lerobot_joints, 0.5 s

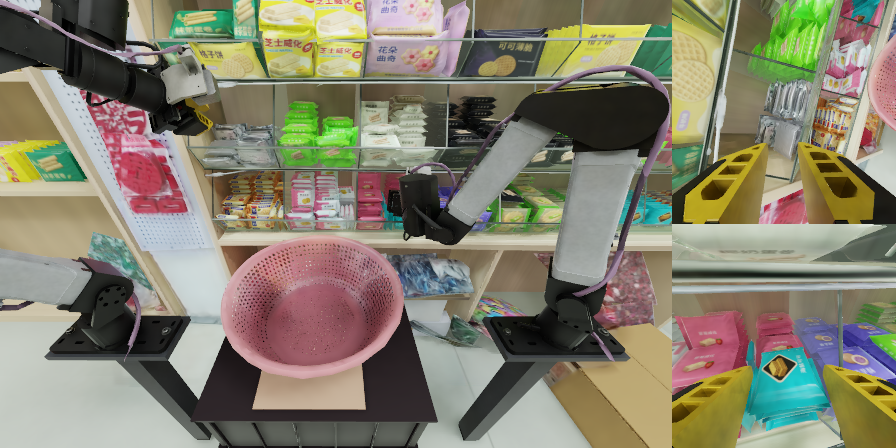R joints 50 105 33 57 61 12, 347 -209 125, 97 -20 -13, -20 -98 2, 69. L joints -31 53 68 -42 -6 59, 259 263 350, 81 -37 -45, -56 -25 -79, 29. Camera -251 -1 428, 83 0 -55, 0 -100 0
{"right_j1.pos": 50.0, "right_j2.pos": 104.8, "right_j3.pos": 32.6, "right_j4.pos": 57.0, "right_j5.pos": 61.0, "right_j6.pos": 12.2, "right_grip.pos": 73, "left_j1.pos": -31.4, "left_j2.pos": 52.7, "left_j3.pos": 67.9, "left_j4.pos": -42.4, "left_j5.pos": -6.3, "left_j6.pos": 59.3, "left_grip.pos": 31}

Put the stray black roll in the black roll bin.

{"right_j1.pos": 50.0, "right_j2.pos": 104.8, "right_j3.pos": 32.6, "right_j4.pos": 56.6, "right_j5.pos": 61.0, "right_j6.pos": 12.2, "right_grip.pos": 72, "left_j1.pos": -24.7, "left_j2.pos": 47.9, "left_j3.pos": 64.7, "left_j4.pos": -43.2, "left_j5.pos": 0.6, "left_j6.pos": 61.5, "left_grip.pos": 30}
